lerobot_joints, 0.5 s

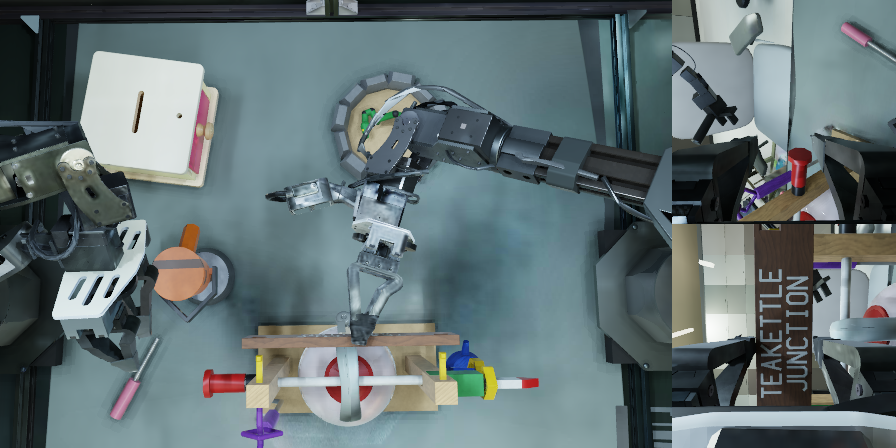R joints -26 21 13 87 94 -34, -36 -29 246, -95 32 0, 0 -1 -100, 48. L joints 25 -11 27 -45 96 -154, -49 200 242, -77 -1 -64, 64 2 -77, 41. Camera 2 -8 858, 12 0 -99, -1 -100 0
{"right_j1.pos": -25.7, "right_j2.pos": 21.0, "right_j3.pos": 12.7, "right_j4.pos": 86.5, "right_j5.pos": 94.5, "right_j6.pos": -34.1, "right_grip.pos": 77, "left_j1.pos": 24.8, "left_j2.pos": -10.7, "left_j3.pos": 26.7, "left_j4.pos": -45.1, "left_j5.pos": 96.3, "left_j6.pos": -154.1, "left_grip.pos": 67}

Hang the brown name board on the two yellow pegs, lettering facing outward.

{"right_j1.pos": -25.1, "right_j2.pos": 21.0, "right_j3.pos": 12.9, "right_j4.pos": 86.9, "right_j5.pos": 94.8, "right_j6.pos": -34.6, "right_grip.pos": 8, "left_j1.pos": 24.8, "left_j2.pos": -10.7, "left_j3.pos": 26.7, "left_j4.pos": -45.1, "left_j5.pos": 96.3, "left_j6.pos": -154.1, "left_grip.pos": 67}
